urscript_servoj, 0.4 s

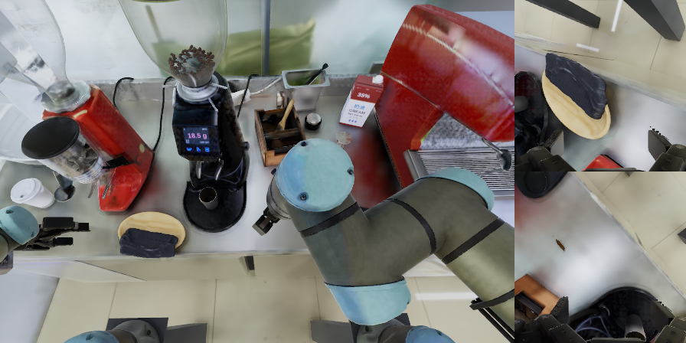R joints 117 -113 123 -116 -95 -20, 295 -51 272, 27 5 -96, -71 68 -16, 87. L joints 124 -95 135 -122 -126 19, 284 495 116, 22 -55 -81, -25 77 -59, 88. Camera 85 -5 784, 51 0 -86, -1 -100 -1
servoj([2.0504, -1.9667, 2.1381, -2.0241, -1.6580, -0.3425]) # right
rq_move(0) # right
servoj([2.1664, -1.6538, 2.3561, -2.1252, -2.1973, 0.3321]) # left
rq_move(0) # left

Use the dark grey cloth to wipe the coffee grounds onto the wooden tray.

servoj([2.3030, -1.6542, 2.0107, -2.1259, -1.7002, -0.3112]) # right
servoj([2.1783, -1.5722, 2.3602, -2.1657, -2.2219, 0.3417]) # left
